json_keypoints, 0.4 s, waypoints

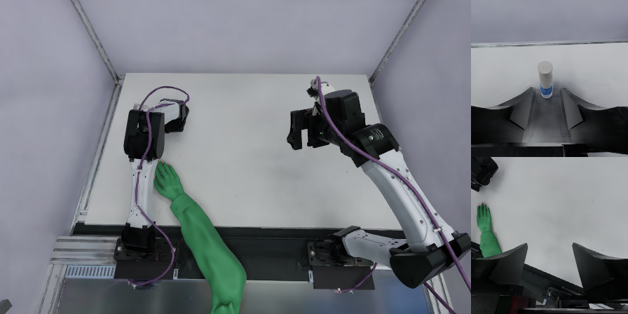R 275 -166 275, 68 33 -65, 33 -94 -13, 88. L 437 414 24, 5 97 -23, 100 -5 1, 56. Camera -176 12 933, 49 2 -87, 2 -100 -1
{"right": {"points": [192.8, -206.1, 353.3, 256.9, -115.9, 282.2, 292.2, -216.8, 267.8]}, "left": {"points": [431.2, 297.8, 51.8, 474.9, 412.5, 24.2, 398.9, 416.2, 23.8]}}

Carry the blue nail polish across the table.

{"right": {"points": [192.8, -206.0, 353.4, 257.0, -115.9, 282.3, 292.2, -216.7, 267.9]}, "left": {"points": [430.2, 304.4, 49.8, 473.2, 420.6, 27.4, 397.4, 424.2, 29.4]}}
